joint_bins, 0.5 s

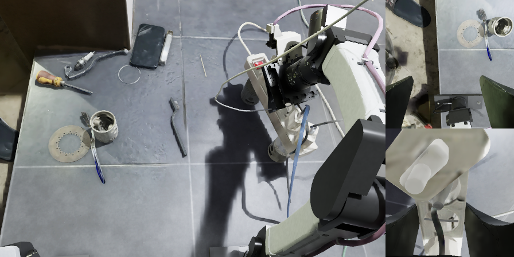R joints -14 99 80 -56 -9 -30, 339 -305 114, 29 8 -95, 29 -96 1, 52. L joints 12 85 109 -88 6 11, 272 275 303, 45 -2 -89, 0 -100 1, 87. Camera -3 -3 711, 42 -13 -90, -6 -99 12

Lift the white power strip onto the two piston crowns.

128 130 119 139 128 128 31 128 128 128 128 128 128 255
